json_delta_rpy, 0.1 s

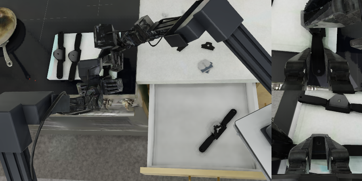R 508 51 47, 31 73 -61, 94 -33 8, 23. L 446 63 28, 68 -28 -68, -38 -92 0, 24. Camera 2 3 850, 39 -2 -92, -42 -90 -16

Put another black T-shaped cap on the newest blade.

{"right": {"position": {"x": 1.0, "y": -0.3, "z": 0.6}, "grip": 0.25}, "left": {"grip": 0.18}}
